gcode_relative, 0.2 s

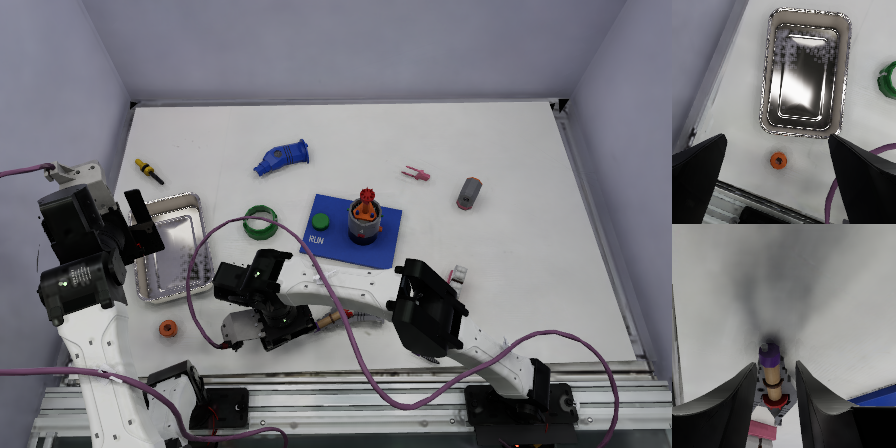R 150 101 40, -4 -5 -100, 92 39 -5, 33. L 222 396 256, 71 29 -64, 38 -92 1, 86. Camera -155 47 969, 50 -1 -87, -1 -100 1

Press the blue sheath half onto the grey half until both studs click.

T1 G91 G1 X0.3 Y1.3 Z4.3 A0.4 B-0.1 C0.4 S33.5
T2 G91 G1 X0.0 Y0.0 Z0.0 A0.0 B0.0 C0.0 S85.9
